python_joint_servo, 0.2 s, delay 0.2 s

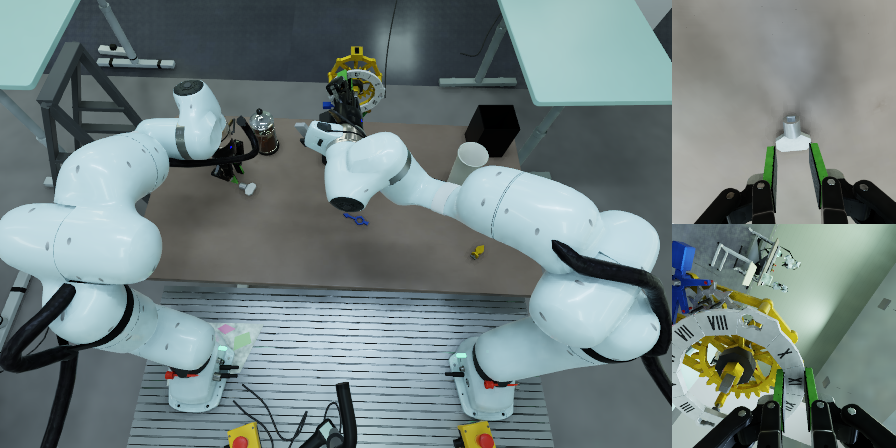R joints 16 -1 32 -116 -110 129 4, 567 18 393, 100 4 -1, -1 50 87, 20. L joints -16 -2 9 -132 -7 129 -67, 495 336 74, -4 -11 -99, 93 -38 0, 33. Camera -143 27 1050, 44 0 -90, 3 -100 1
right.servo_j([0.279, -0.025, 0.550, -2.032, -1.918, 2.256, 0.076])
right.gripper.move(0.020)
left.servo_j([-0.271, -0.043, 0.159, -2.306, -0.117, 2.250, -1.171])
left.gripper.move(0.033)

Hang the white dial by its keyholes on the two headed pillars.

right.servo_j([0.278, -0.034, 0.553, -2.033, -1.919, 2.246, 0.078])
right.gripper.move(0.000)
left.servo_j([-0.271, -0.037, 0.161, -2.312, -0.131, 2.270, -1.162])
left.gripper.move(0.034)
